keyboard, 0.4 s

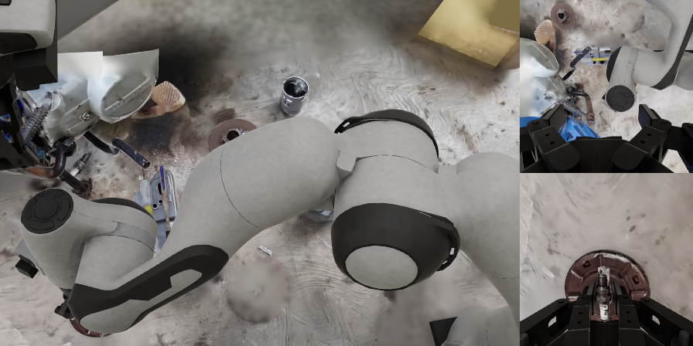R -308 980 153, -9 98 -19, 42 21 88, 21. L -246 498 261, 1 100 0, 15 0 -99, 85. Camera 1019, 0 93 38, 100 0 0

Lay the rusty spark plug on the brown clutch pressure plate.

R> d5 r23 w2 z8
